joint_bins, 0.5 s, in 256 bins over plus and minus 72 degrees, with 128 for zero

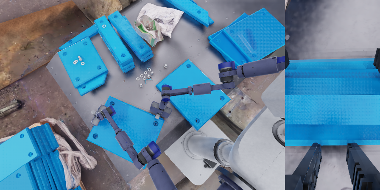R joints -29 113 38 -32 30 64 -69, 336 123 64, -13 24 -96, 92 40 -3, 21. L joints 13 98 -97 -27 23 55 -32, 662 469 64, 35 16 -92, 39 -92 -1, 73. Camera 326 287 1196, 18 -16 -97, -67 -74 -1

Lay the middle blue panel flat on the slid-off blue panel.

121 123 120 110 125 133 145 64 127 130 127 126 123 138 136 230
